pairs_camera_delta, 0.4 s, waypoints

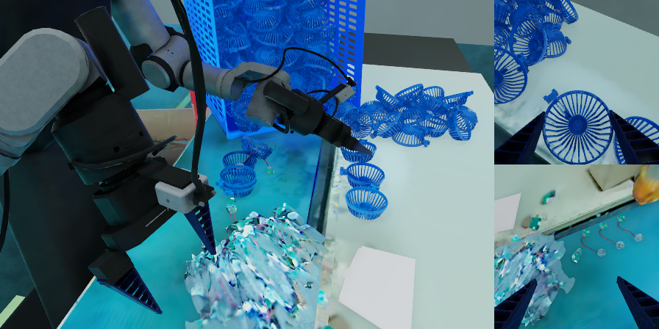R -76 139 515, 47 84 26, -55 51 -65, 103. L 277 -47 1020, 85 33 41, 28 37 -88, 84. Camera 599, 0 -83 -55

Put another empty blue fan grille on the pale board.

R: position x=+0 y=+0 z=-1 rotation rx=+0.0 ry=+0.0 rz=+0.0 | L: position x=+4 y=+5 z=+3 rotation rx=+0.1 ry=-0.1 rz=+0.0 grip=-41
